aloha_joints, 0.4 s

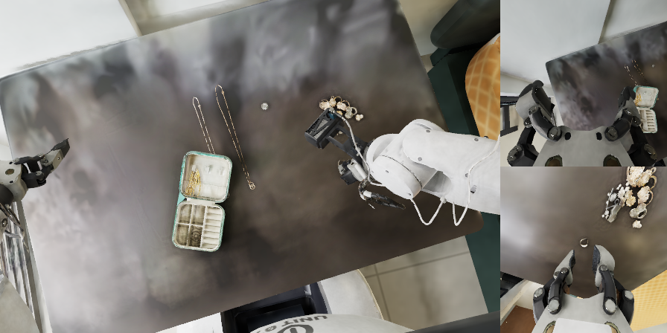R joints -39 -29 12 -114 -28 22 60, 324 -209 46, 19 13 -97, 57 -82 0, 32. L joints 87 -76 -111 -118 56 -26 -65, 460 328 232, 78 -26 -57, -30 -95 2, 120. Camera 221 20 931, 16 -4 -99, -24 -97 0
[1.525, -1.328, -1.936, -2.054, 0.980, -0.456, -1.129, 1.00, -0.682, -0.513, 0.202, -1.995, -0.494, 0.389, 1.039, 0.26]

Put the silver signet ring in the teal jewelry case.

[1.525, -1.328, -1.936, -2.054, 0.980, -0.456, -1.129, 1.00, -0.691, -0.540, 0.191, -1.957, -0.506, 0.383, 1.022, 0.27]
